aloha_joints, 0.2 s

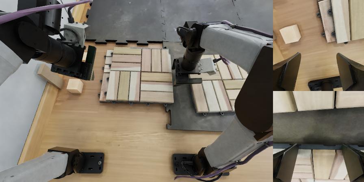R joints 7 111 81 -59 7 99, 360 -171 48, 2 -12 -99, -100 3 -2, 87. L joints -5 79 73 -60 3 9, 287 199 181, 41 -10 -91, -25 -97 -1, 71. Camera 58 3 560, 40 1 -92, 1 -100 -1
[-0.095, 1.372, 1.277, -1.040, 0.060, 0.150, 0.82, 0.123, 1.944, 1.411, -1.030, 0.118, 1.729, 1.00]

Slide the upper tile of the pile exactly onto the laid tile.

[-0.095, 1.372, 1.277, -1.040, 0.060, 0.150, 0.83, 0.160, 1.976, 1.461, -1.050, 0.057, 1.741, 1.00]
